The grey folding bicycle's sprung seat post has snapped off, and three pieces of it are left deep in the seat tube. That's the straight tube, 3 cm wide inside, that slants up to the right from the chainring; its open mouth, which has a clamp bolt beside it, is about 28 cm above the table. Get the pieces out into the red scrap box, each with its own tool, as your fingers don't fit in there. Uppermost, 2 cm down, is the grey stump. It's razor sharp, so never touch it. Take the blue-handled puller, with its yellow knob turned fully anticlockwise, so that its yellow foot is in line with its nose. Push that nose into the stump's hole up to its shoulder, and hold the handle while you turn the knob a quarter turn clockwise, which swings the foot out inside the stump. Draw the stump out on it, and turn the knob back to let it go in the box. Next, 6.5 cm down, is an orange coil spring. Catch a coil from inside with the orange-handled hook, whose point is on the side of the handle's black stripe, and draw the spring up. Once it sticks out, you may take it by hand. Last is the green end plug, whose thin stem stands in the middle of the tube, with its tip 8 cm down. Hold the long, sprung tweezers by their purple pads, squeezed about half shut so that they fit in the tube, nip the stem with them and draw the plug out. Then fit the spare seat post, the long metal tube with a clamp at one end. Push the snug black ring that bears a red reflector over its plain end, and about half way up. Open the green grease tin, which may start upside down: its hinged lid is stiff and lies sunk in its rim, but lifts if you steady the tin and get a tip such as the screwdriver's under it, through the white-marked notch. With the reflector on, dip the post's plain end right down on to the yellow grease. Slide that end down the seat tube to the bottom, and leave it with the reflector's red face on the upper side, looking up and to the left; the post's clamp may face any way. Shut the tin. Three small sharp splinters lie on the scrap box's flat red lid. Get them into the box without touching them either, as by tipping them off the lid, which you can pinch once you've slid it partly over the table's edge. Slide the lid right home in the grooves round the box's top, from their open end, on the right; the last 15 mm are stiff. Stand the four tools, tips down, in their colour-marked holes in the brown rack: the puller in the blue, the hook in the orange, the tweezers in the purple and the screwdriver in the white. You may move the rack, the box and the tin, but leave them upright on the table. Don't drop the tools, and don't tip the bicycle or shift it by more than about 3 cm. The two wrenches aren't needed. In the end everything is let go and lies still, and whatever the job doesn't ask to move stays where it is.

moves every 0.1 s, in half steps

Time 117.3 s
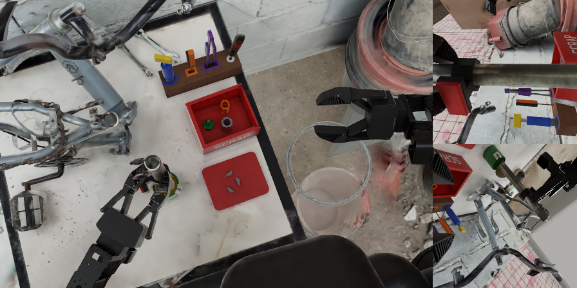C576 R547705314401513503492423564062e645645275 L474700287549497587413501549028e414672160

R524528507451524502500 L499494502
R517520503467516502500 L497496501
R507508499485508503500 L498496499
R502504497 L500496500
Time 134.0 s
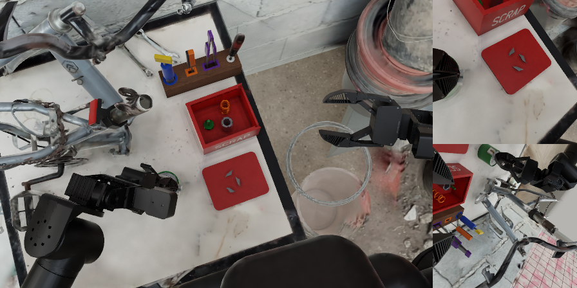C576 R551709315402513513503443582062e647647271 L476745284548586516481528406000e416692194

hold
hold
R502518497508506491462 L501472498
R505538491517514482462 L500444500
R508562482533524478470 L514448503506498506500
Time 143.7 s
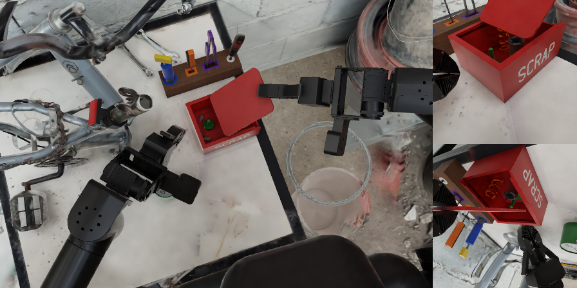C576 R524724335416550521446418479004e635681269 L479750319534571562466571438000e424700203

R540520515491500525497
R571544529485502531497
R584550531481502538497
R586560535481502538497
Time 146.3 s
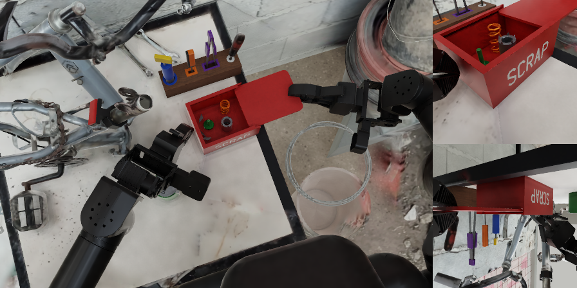C576 R544746343401501516499400500004e616692279 L483753321534571562466570438000e427702205

R454500481
R440500473
R433500469
R433500469
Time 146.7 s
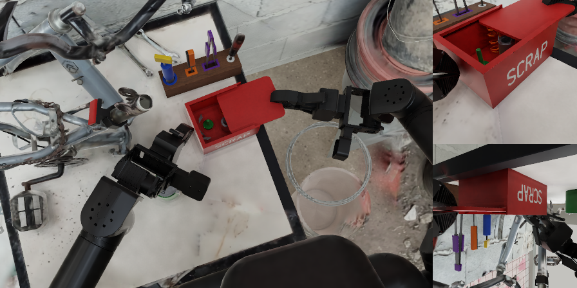C576 R532746338401502516498400500004e616696274 L483753321534571562466570438000e427702205

R441502474
R449502476
R471500486
R491500492
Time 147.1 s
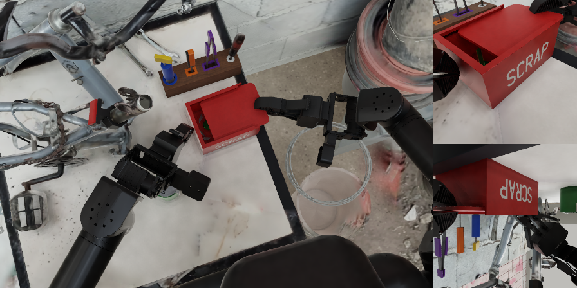C576 R523746335401501516499400500004e615699271 L483753321534571562466571438000e427702205

hold
hold
R500500500502500501521
R500500500502500501521
R500502500500498500518
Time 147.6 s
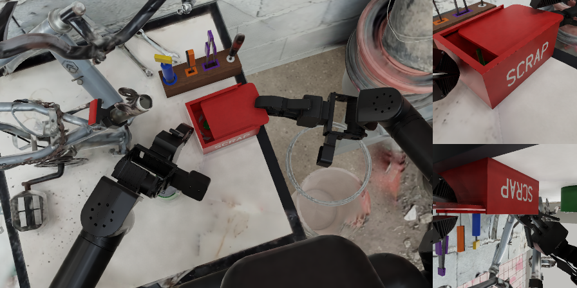C576 R524746335401501516499400500019e615699271 L483753321534571562466571438000e427702205

R498502499500498500508
hold
hold
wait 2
R525500509
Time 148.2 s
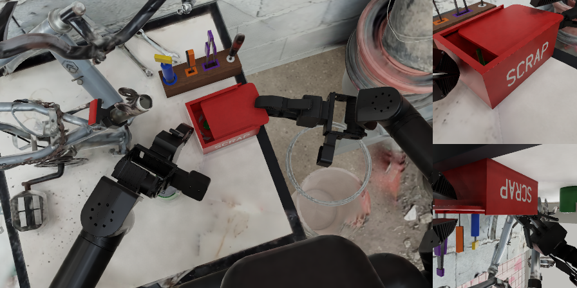C576 R523746335401501515499400500024e615699271 L483753321534571562466571438000e427702205

R549500519
R543506522498502487500
R521510516497502477500
R502502508496500475500
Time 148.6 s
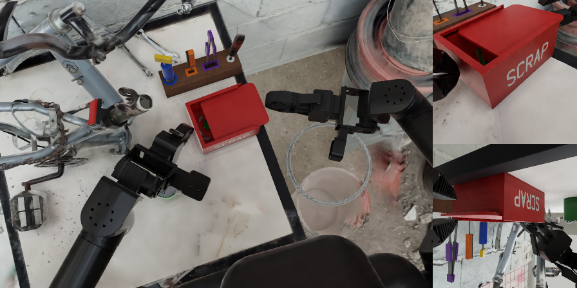C576 R530748338402512516488401502024e618695272 L483753321534571562466571438000e427702205

R498504508495500472500
R494502506496498470500
R496502507498498471500
R486498501499500481500
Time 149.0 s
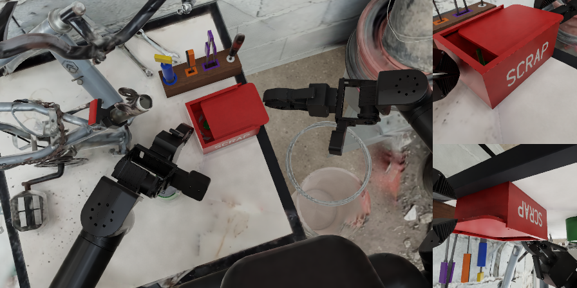C576 R529750340407532515468405505024e621694272 L483753321534571562466571438000e427702205

R476496493500500491500
R473498487
R474496490
R475496491
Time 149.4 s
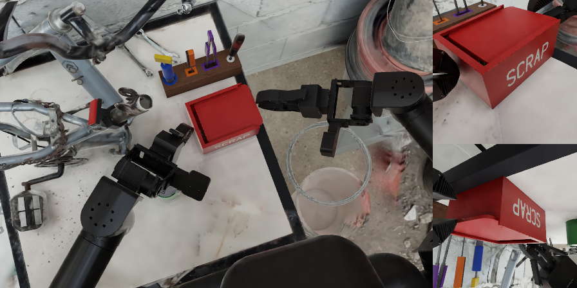C576 R526750338408535515465406505024e621694271 L483753321534571562466571438000e427702205

R475496488
R478496490
R480496491
R485496494
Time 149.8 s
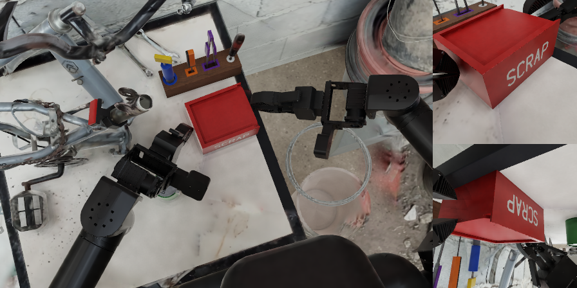C576 R522750337408536516465407505024e620696270 L483753321533571562466570438000e427702205

R489496491
R491496492 L504498500
R491496492 L504498500
R492496491 L504498500
R492496491 L504498500
R492496491 L504498500
R492496491 L503498499
R492496491
R492496491 L503498499
R492496491 L503498499
R492496491 L503498499
R492494491 L503498499
R513482493 L487484486
R534468496 L469472473
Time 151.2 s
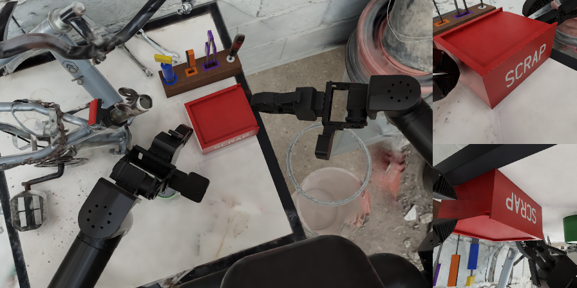C576 R523748336407535515465406505024e622695269 L482751319535571562466571438000e425701203

R557448489 L459454454
R565436475 L459442438
R552446469 L472448443
R538460478 L478462458
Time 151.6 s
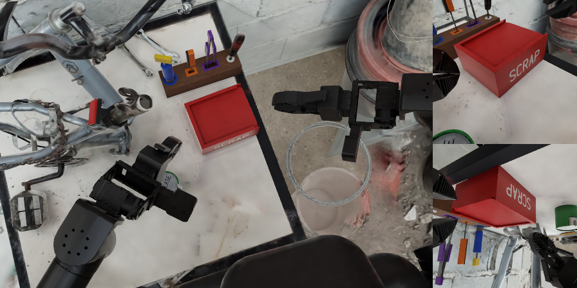C576 R534737333407535515466406505024e632688265 L477740309535570562466571439000e418695194

R519480488 L485484478
R506492497 L488498493
L488504500
L488504500
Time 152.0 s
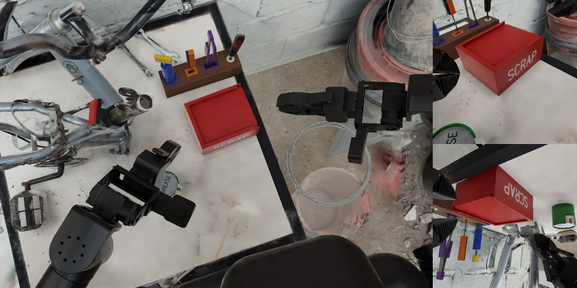C576 R536736331407535515466406505024e634686264 L477739307535570562466571439000e417693192

L488504500
L488504500
L490504501
L493502501
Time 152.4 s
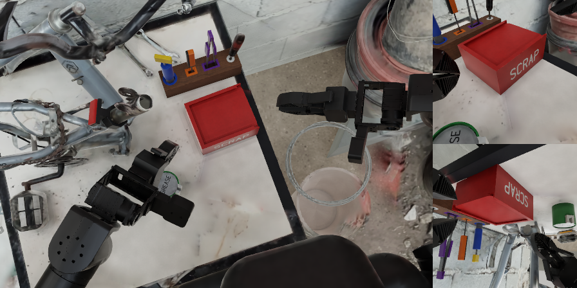C576 R536736332407535515466406505024e634686264 L476739307534571562466571438000e417693192

L496502500
hold
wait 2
L500500500500500500540
L500500500500500500540
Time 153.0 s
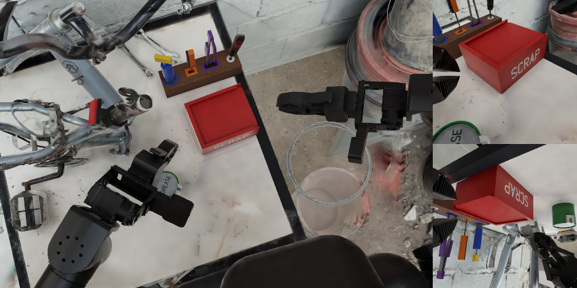C576 R536736332407535515466406505024e634686264 L476739307534571562466571438005e417693192

L500500500500500500534
L500500500500500500516
L500500500500500500505
hold
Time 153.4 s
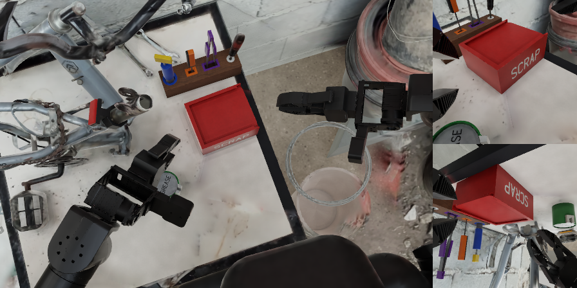C576 R536736332407535515466406505024e634686264 L476739307534571562466571438039e417693192

hold
hold
hold
hold
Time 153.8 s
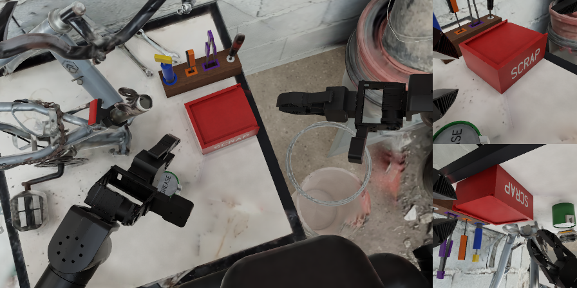C576 R536736332407535515466406505024e634686264 L476739307534571562466571438039e417693192

hold
hold
hold
hold
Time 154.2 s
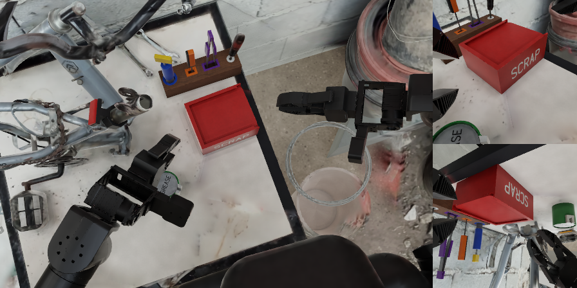C576 R536736332407535515466406505024e634686264 L476739307534571562466571438039e417693192

hold
hold
hold
hold
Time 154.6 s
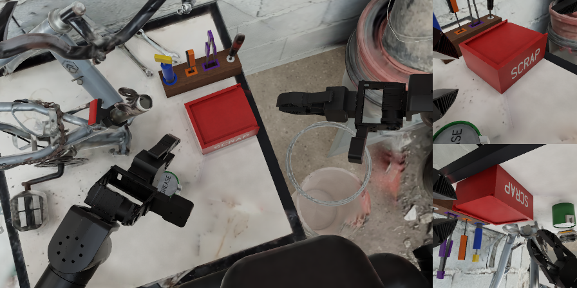C576 R536736332407535515466406505024e634686264 L476739307534571562466571438039e417693192

done
